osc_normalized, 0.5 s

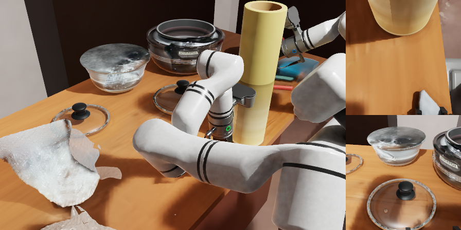R 430 -315 160, 78 22 -58, 27 -96 0, 62. L 278 -10 16, 0 -21 -98, -100 -2 0, 30. Camera -81 572 630, 57 -61 -55, -73 -68 0

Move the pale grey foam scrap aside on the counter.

[0.000, 0.000, 0.000, 0.000, 0.000, 0.000, -1.00, 0.002, 0.001, 0.002, 0.001, 0.001, -0.012, -0.46]
